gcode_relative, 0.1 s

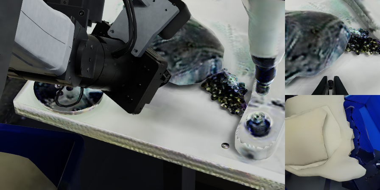R 274 -269 319, 47 0 -88, 1 -100 0, 98. L 432 390 52, 75 -5 -65, -9 -100 -3, 8. Camera -97 -106 751, 50 49 -71, 68 -73 -3

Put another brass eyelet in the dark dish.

T2 G91 G1 X-7.5 Y12.6 Z0.3 A0.0 B0.4 C-1.3 S3.8
